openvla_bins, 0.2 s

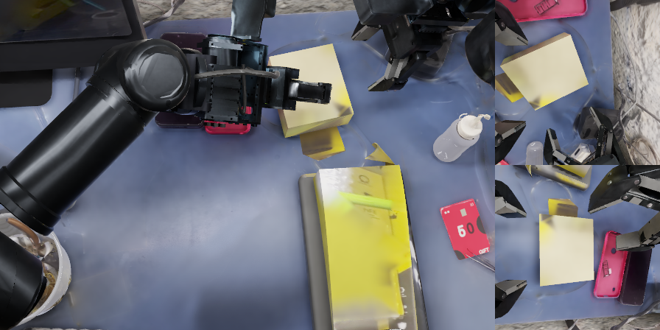R 184 -155 859, -44 35 83, -22 -94 27, 81. L 73 -106 823, 51 -4 86, 86 14 -50, 91. Camera 860, 0 -28 -96

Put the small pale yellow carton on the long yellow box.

128 129 129 127 128 128 192 129 128 129 128 128 128 215
